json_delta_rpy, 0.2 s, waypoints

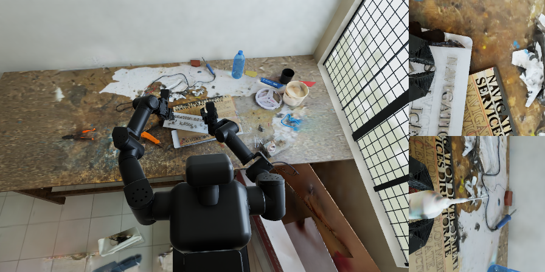R 670 -36 54, 86 6 -50, 8 -100 0, 41. L 617 213 33, 31 -4 -95, -13 -99 0, 10. Camera -139 6 1240, 46 -1 -89, -5 -100 -2

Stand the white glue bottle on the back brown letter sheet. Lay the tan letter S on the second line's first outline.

{"right": {"position": {"x": 0.6, "y": 10.2, "z": -5.8}, "rotation": {"roll": 0.1, "pitch": -0.2, "yaw": 0.2}, "grip": 0.32}, "left": {"position": {"x": 0.0, "y": -1.0, "z": -1.0}, "rotation": {"roll": -0.2, "pitch": -0.1, "yaw": -0.1}, "grip": 0.00}}
